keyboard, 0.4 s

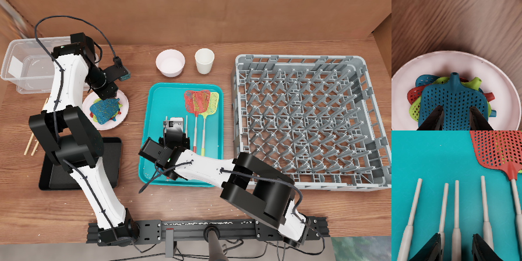R -73 750 254, 2 67 74, 100 -1 -2, 24. L -313 703 394, 4 99 11, 67 5 -74, 22. Camera 793, 0 94 33, 100 1 0

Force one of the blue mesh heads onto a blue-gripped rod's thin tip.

L> a1 f26 w4 k1 e1 j1 x1
